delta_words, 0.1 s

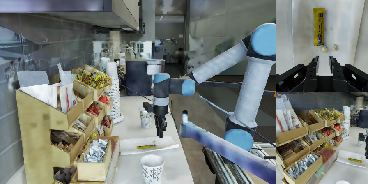R 112 478 1098, 0 100 0, -23 0 97, 24. Camera 542, 0 23 97, 100 0 0

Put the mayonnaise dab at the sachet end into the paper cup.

R right 1 down 2 away 1 tipaway 0 close 1
